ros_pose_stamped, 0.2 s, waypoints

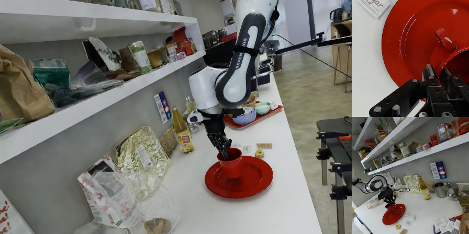R 549 66 108, -1 -2 -100, -75 66 -1, 10. Camera 332 716 525, 47 -83 -29, -87 -38 -31
pose: {position: {x: 0.5491, y: 0.0663, z: 0.1084}, orientation: {x: 0.410, y: -0.912, z: 0.007, w: 0.009}}
gripper: {position: 0.0101}

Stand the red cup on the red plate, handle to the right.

pose: {position: {x: 0.5530, y: 0.0609, z: 0.0962}, orientation: {x: 0.453, y: -0.892, z: 0.001, w: 0.002}}
gripper: {position: 0.0000}
